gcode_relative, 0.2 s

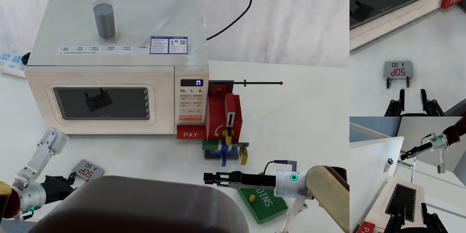R 432 -64 134, 5 99 -9, -34 11 94, 30. L 430 256 65, 61 -33 -72, -47 -88 0, 30. Camera -46 -22 939, 63 5 -78, 8 -100 0

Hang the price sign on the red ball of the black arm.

T1 G91 G1 X0.0 Y0.0 Z0.0 A0.0 B0.0 C0.0 S28.6
T2 G91 G1 X-2.6 Y4.8 Z-1.5 A0.5 B0.7 C1.4 S30.2
